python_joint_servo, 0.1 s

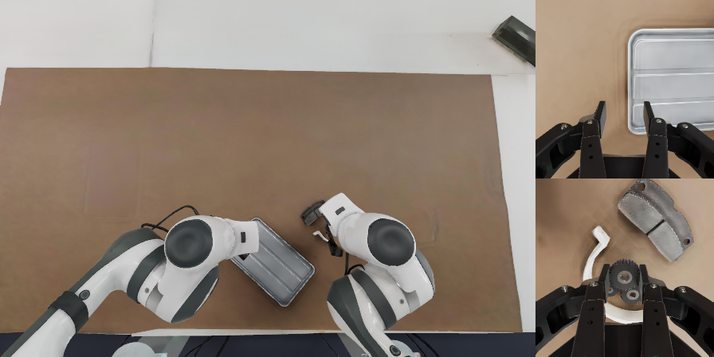R joints 12 1 14 -141 -2 143 -51, 429 -187 40, 0 -1 -100, 99 -16 0, 32. L joints -30 4 -10 -134 -7 138 10, 402 93 49, -7 -7 -100, -65 -75 10, 45. Camera 472 11 764, 13 -2 -99, 1 -100 2
right.servo_j([0.216, 0.020, 0.237, -2.456, -0.033, 2.493, -0.896])
right.gripper.move(0.032)
left.servo_j([-0.526, 0.071, -0.174, -2.333, -0.117, 2.413, 0.175])
left.gripper.move(0.045)

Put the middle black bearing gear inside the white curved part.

right.servo_j([0.210, 0.047, 0.233, -2.478, -0.029, 2.549, -0.935])
right.gripper.move(0.000)
left.servo_j([-0.536, 0.137, -0.179, -2.297, -0.119, 2.440, 0.149])
left.gripper.move(0.044)
